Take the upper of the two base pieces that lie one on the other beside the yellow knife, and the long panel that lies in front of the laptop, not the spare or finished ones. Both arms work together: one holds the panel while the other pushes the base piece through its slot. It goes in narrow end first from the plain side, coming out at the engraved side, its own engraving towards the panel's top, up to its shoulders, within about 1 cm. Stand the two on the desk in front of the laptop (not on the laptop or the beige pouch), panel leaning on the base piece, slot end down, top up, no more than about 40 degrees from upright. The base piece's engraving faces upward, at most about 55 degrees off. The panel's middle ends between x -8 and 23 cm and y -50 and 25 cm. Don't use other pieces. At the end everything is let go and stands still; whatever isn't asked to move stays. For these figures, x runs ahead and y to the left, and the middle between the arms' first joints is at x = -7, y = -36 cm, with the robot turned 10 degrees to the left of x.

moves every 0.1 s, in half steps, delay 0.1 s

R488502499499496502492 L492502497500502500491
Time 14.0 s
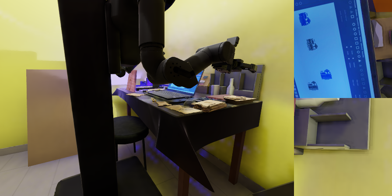C511 R641498428582523553554498416108e513499356 L558505538580558512515499401109e445494495

R477504501497494500492 L485502497500504503491
R450510498494488501493 L464506492501510506493
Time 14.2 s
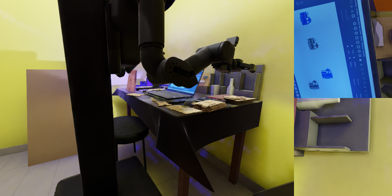C511 R639498428581523554556498417104e512499355 L557505538580559511514499401103e443493495

R426514501492480504500e484484412 L448508490503516507500
R394524500488472506500e478474386 L425518488505522511500
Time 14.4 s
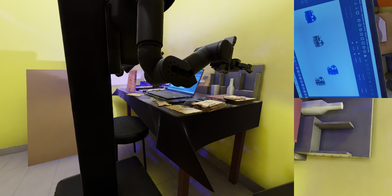C511 R632499429577525559561498421100e510498348 L552505536580560506508500400100e438491496

R376528497484466506500 L411522483505526513500
R363536502484464508500 L404526483507526515500
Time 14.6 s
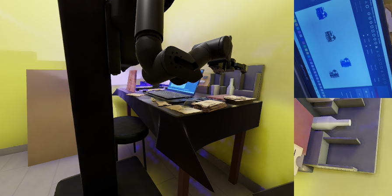C511 R620501429569529566571495429100e507495337 L544507534577563500498502400100e429487498

R365534496484466508500 L402526482505526513500
R365538496485466507500 L402530482504526515500
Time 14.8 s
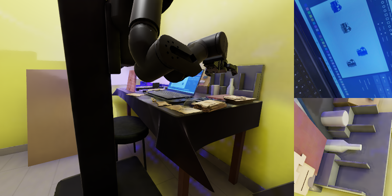C511 R606504429559535573579493439100e503491329 L535509532574566493488503401100e419482497

R366538498485464507500 L402530482504526515500
R366542498484464508500 L403532484507526515500
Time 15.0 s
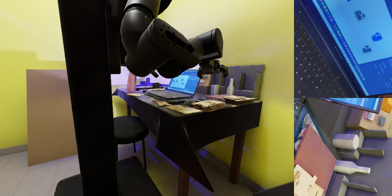C511 R593507429549539578586493450100e499486321 L526511529570570487478504403100e411476496

R368542499484464506500 L403536484507526515500
R368546502485464507500 L404540483504526515500
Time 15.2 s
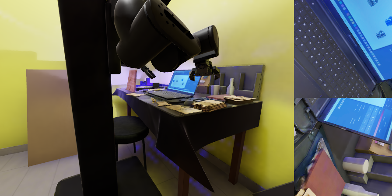C511 R577512429535546582593491464100e497479313 L514515527564574481466505406100e403470493

R364550504484464508500 L406542484504526515500
R368554506484464508500 L408544483504526515500
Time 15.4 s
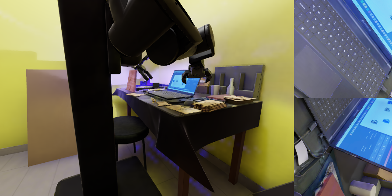C511 R567516429527550582596492473100e497476309 L508518525560577477458505409100e400466492

R367554508486464509500 L410548482504526515500
R374562508486464509500 L413554484504526515500
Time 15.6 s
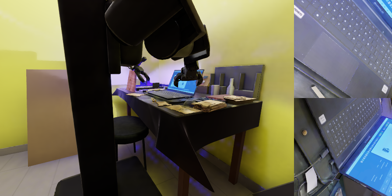C511 R554521430515555582599493486100e498472306 L499522523554580473449505414100e396462490

R378566509487464508500 L417558485502526514500
R400566509488468506500 L433556487503522512500
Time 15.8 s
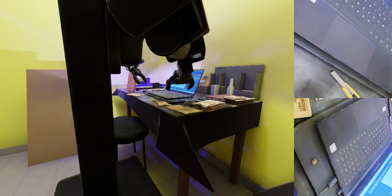C511 R542527431503559581600496499100e501471304 L491528522547582469441503419100e394459490

R416562511489472505500 L448554487502518511500
R442552512492480504500 L464546489501516508500
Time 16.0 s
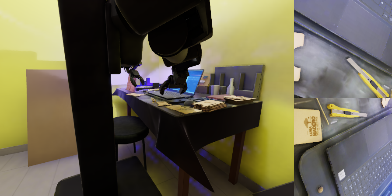C511 R534534432495562578600497509100e504471305 L486533521542584467436502423100e393457490

R455546512494484505500 L473540493501514508500
R474532509496488502500 L485528497501508506500
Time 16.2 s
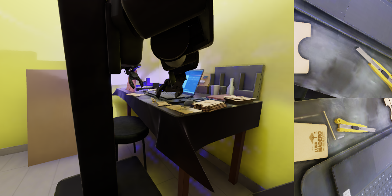C511 R529539433489564576599499515100e506473306 L483537520538586465432501427100e393457491

R485520507499492502500 L492518497500504503500
R493508503 L497510498
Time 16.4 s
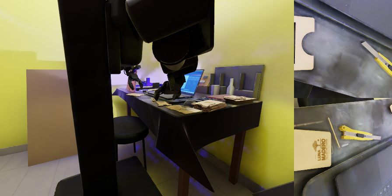C511 R527541433486564576598500518100e507474307 L482539520537586465431500428100e394456492

hold
hold
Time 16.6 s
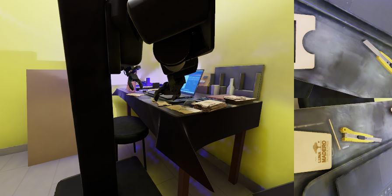C511 R527541433486564576598500518100e507474307 L482539520536586465431500428100e394456492

hold
hold
R484498498501500496460 L496512516
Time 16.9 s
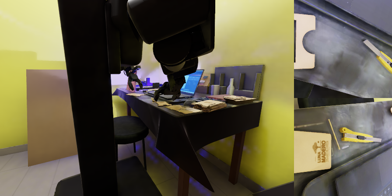C511 R527541433486564576598500518100e507474307 L482540520536586465431500428100e394456493

R469494495501500491460 L492524531498502499500
R463502493500500493460 L493536530
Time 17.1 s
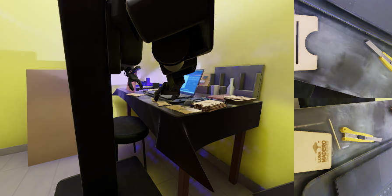C511 R525540433489564576598496518078e506473306 L481542523536586464430500429100e395457494

R470514493502500494465 L497542518
R481520496501500496480 L498538506
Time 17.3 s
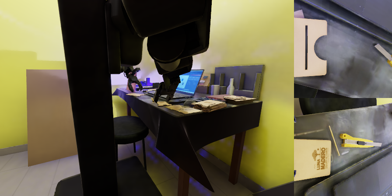C511 R523541433491563577598493517055e505472305 L481546525537586464430500429100e396458496

R489522495500500497489 L498530503
R496514499 L499520502
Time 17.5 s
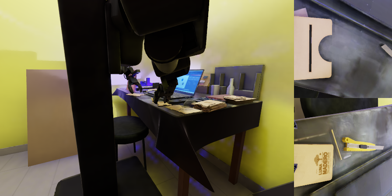C511 R521543432491564576598492518044e504472305 L480549525537586464430500428100e397459497

R498510499500502497500 L500512500
R500504500 L503506500
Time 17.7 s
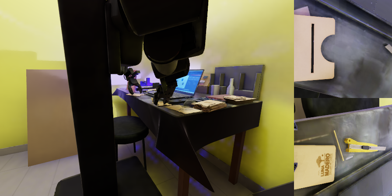C511 R521544432492564576598491517044e504472305 L480550525536586464430500428100e398460497

hold
hold
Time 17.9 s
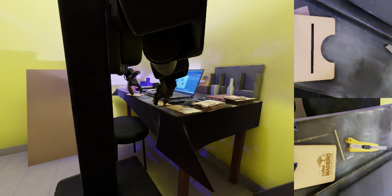C511 R521545432492564576598491517044e504472305 L481551525537586464430500429100e398460497

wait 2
R500506500 L498500503
R500512500 L495502504
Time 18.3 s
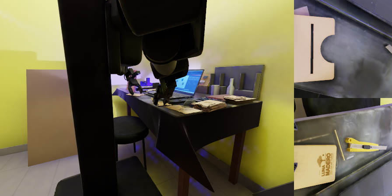C511 R521545432493564576598491517044e503472305 L480551525536586464430500428100e398460497

R500512500 L496502502
R502510501
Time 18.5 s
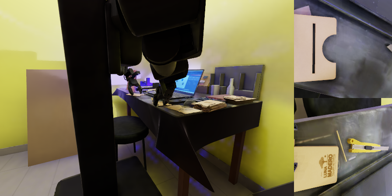C511 R521546432492564576598491517044e503472305 L480551525536586464430500428100e398460497

R502504501500500500460 L500500500500500497460
R502502501500500500460 L502500501500500497460
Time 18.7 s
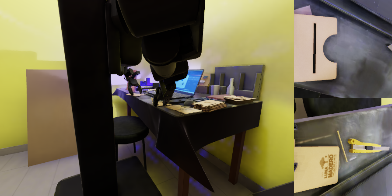C511 R520546432492564577598492517035e503472306 L480551525537586464430500429095e398460497

R504504498500500500466 L500500500500500500460
R504504498500500500470 L500500500500500500460
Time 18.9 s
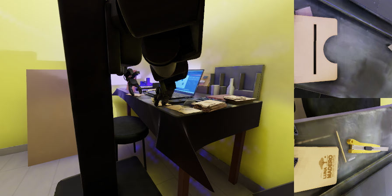C511 R520546433492564577598491517031e503472306 L480551526537586464430500429088e398460497

R504504498498500499470 L500500500500500500460
R504504498498500499470 L500500500500500500460
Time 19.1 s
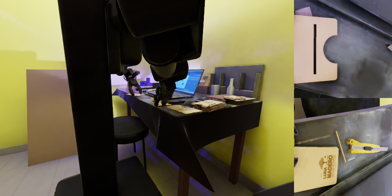C511 R520546433492563577598491517031e503472306 L480551526537586464430500429088e398460497

R504496498 L501492498
R504488498 L501484498
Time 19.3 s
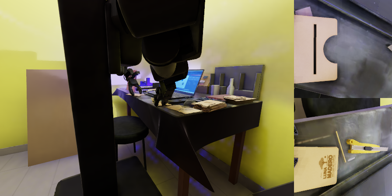C511 R521546432492564577598492517031e503472306 L480551526537586464430500429088e398460497

R504470498 L498466499
R503458500 L498454499
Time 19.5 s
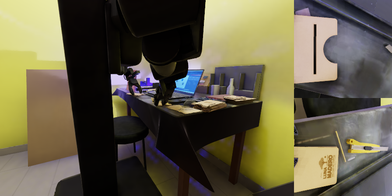C511 R521544432492564576598492517031e504472305 L480548526537586464430500429088e397459497

R503456500 L500456500
R502462501 L500462500
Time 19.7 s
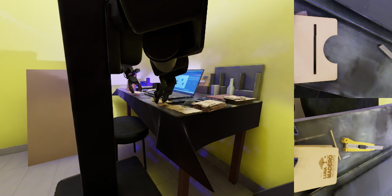C511 R521539432493564576598491517031e504470304 L480542526537586464430501429088e396457496

R500478500 L498478499
R500492500 L498492499
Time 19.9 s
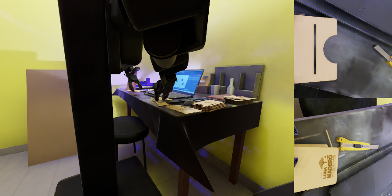C511 R521537433493564577598491517031e504470304 L480541526537586464430501429088e396457496

hold
hold
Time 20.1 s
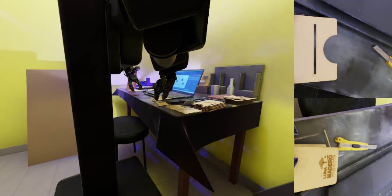C511 R521537432493564576598491517031e504470303 L480541526537586464430500429088e395457495

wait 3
R500498500 L502496497502504497490
R502498501 L505492494506510495490
R502498504500496500490 L509484484514524488490
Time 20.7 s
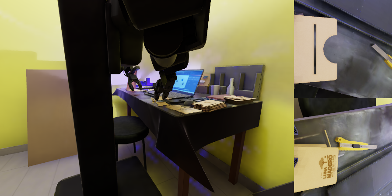C511 R521537432492564576598491517031e504470304 L480540525537586464428503431088e395456495

R504500508500492500490 L515476476520536480490
R506500512498490499490 L519472467526546474490
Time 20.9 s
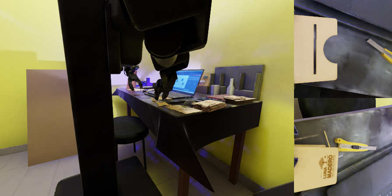C511 R521537433490564576598492520031e506471304 L482537522539585465420513442088e394456494

R507498515498490499490 L521468464531554471490
R509496519498486499490 L522466459532558466490
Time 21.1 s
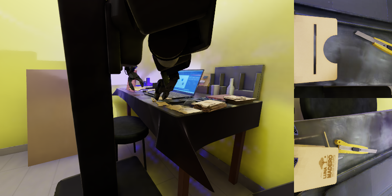C511 R521537434487565575597492524031e508472305 L484534519541585467412528460088e394455494

R509496521498484499490 L524468460532558466490
R512496524498484496490 L522474459532556469490
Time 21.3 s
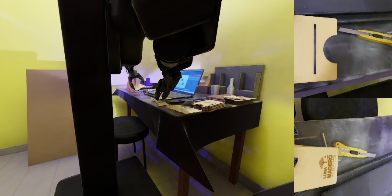C511 R522537435482566573595492530031e511474307 L487531514545583468411542484088e393455493

R511494525498484496490 L525474461533556467490
R510494524500484497490 L528472461532558466490
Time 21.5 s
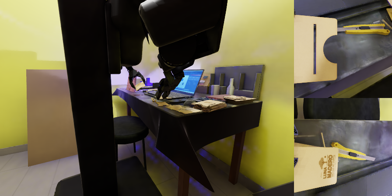C511 R522537437479567571593492535031e514476310 L489529510548582468415552507088e394456493

R511494525500484497490 L528474461532558466490
R510496524498482499490 L530476462533558467490
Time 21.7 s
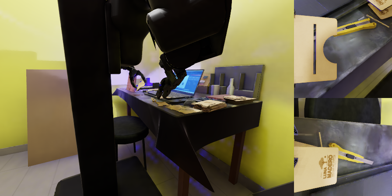C511 R523536439475567570591492541031e517478312 L491527506550580467426560531088e396459493

R509494526498484499490 L530478462532558466490
R511494525500484497490 L532478462533558465490
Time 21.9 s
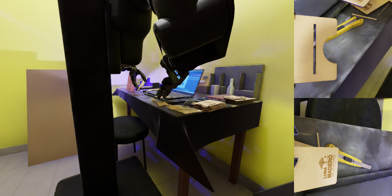C511 R523536441470568567588492547031e520480315 L493525501552578465442562552088e399465492

R507492525500482497490 L534480463533556465490e539562476
R507492525498482496490 L537480462534556463490e510520483
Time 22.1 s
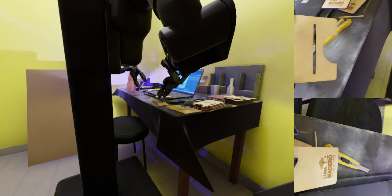C511 R524536443466569565585492552031e524481318 L496524497554575463461562568088e402471490

R506492526500484497490 L529484459536560464490
R506492526498484499490 L526488450540568462490
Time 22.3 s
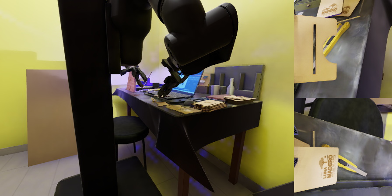C511 R524535445463569562582492557031e527483322 L499523496556574463476558578088e402470489

R504492525498482499490 L526486437542578459490e439384540
R504488525500482497490 L517492421542586462490e452378554
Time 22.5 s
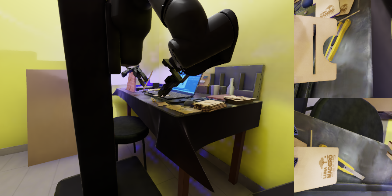C511 R524535447459570559578493562031e530484325 L504522495559572463501546589088e397462492

R501488523500484497490 L509502413535580468490e478406555
R496488522498484499490 L506508433526560474490
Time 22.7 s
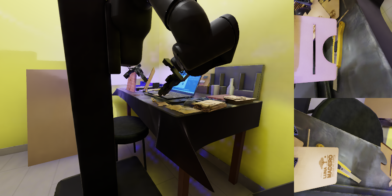C511 R524534449456571556574493567031e533485329 L505521487556570456533530590088e394453497

R493486520498482499490 L508510451524550478490
R493486520500490497490 L508510461520542480490
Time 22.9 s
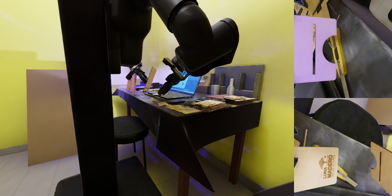C511 R523532451453571552570494571031e535485332 L507521482554570453551518584088e395449501

R493486517 L506510467517536483490
R488486513 L505510476514526488490
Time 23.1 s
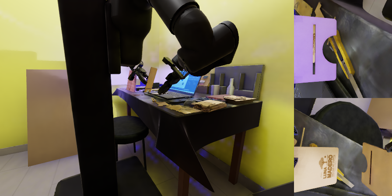C511 R523531452453572552569494572031e536486334 L508522479553569451562508578088e396447504

R488486513 L504508481510522490490
R490490510 L502506487506514495490e515482530
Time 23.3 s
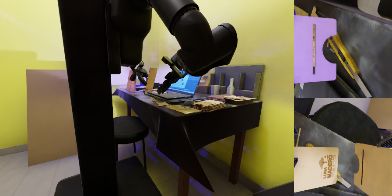C511 R522530453453572552569494572031e536486335 L509523477552569449568502573088e397446506

R491492509 L499504492504510498490e513480527
R496494505 L498502496503506500490
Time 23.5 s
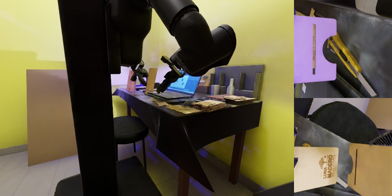C511 R521530454453572552569494572031e536487335 L509523476551569448571501571088e398445509

R496496505
hold
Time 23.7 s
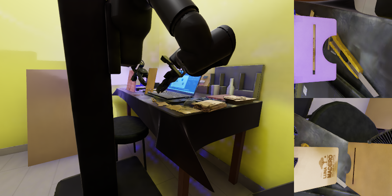C511 R521529454453571552569493572031e536487336 L509523476551569448571500570088e399444509

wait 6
R494494505
R485488511504500501490
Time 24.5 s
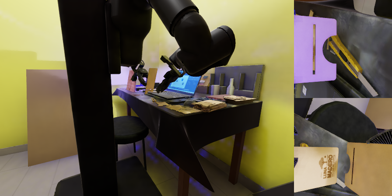C511 R521529455453572552569493572031e536487336 L509523476550569449571500570088e399444510

R481486513
R483490510503502502490
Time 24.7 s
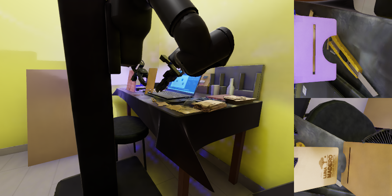C511 R519527456453570553569492572031e535488337 L509523476550569449571500570088e399444510

R489492509
R491494506
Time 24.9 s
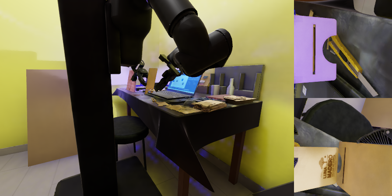C511 R518527457453570554570492571031e535488337 L509523476550569449571500570088e399444510

R495496504
hold
